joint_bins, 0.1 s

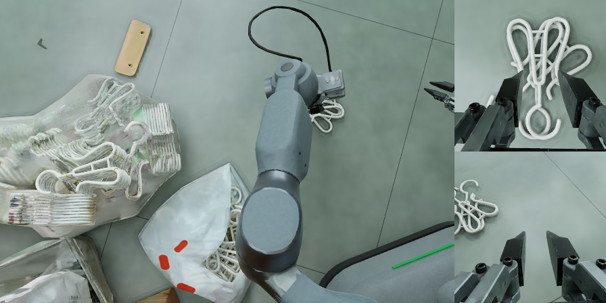R joints -82 42 8 105 35 -16 0, 410 -211 189, 68 35 -64, 45 -89 -1, 22. L joints 2 -65 71 -55 -23 5 48, 494 47 114, -7 -41 -91, -98 20 -2, 33. Camera 394 368 1111, 6 -3 -100, -38 -93 0

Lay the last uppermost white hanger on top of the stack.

128 128 128 128 128 128 128 55 128 128 128 128 128 128 128 85
